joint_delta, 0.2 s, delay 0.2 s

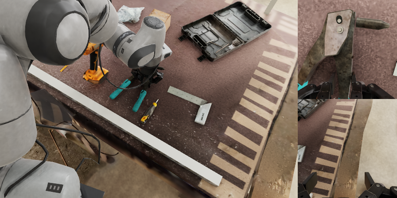R joints -14 -51 -23 -152 -4 129 -30, 345 -470 395, 49 -2 -87, -4 -100 1, 88. L joints 12 29 -24 -123 23 148 -36, 553 125 28, 1 1 -100, 11 -99 -1, 32. Camera -2 0 854, 50 9 -86, 30 -95 7

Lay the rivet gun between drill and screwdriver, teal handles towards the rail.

R500500500500500500500501 L499505502500507506495518
